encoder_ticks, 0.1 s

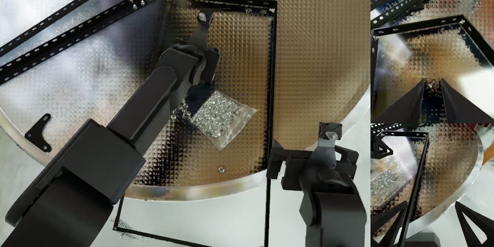R joints -2 4 -2 -107 -6 0 58, 449 -232 51, 79 0 -62, -1 -100 -2, 99. L joints 52 9 -37 31 24 4 -34, 680 -39 23, 68 -27 -68, -38 -93 -1, 34. Camera 264 -45 607, 38 7 -92, 6 -100 -5
2021,2096,2020,831,1984,2046,2705,99,2642,2153,1625,2396,2323,2097,1666,34

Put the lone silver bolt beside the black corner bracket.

2021,2096,2020,831,1984,2046,2705,99,2644,2154,1623,2384,2321,2100,1673,36
